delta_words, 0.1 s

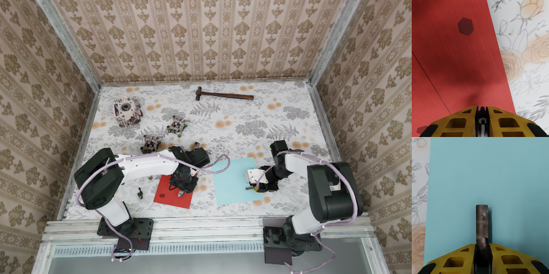R 180 928 329, -49 87 -9, -15 1 99, 9. L -103 904 319, -1 100 -1, 88 1 -47, 6. Camera 946, -2 85 52, 100 3 0

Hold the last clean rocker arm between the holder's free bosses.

R left 20 up 33 away 15 tipaway 1 cw 19 tipleft 3 close 9 L left 35 up 32 away 73 tipaway 4 cw 3 tipright 3 close 6
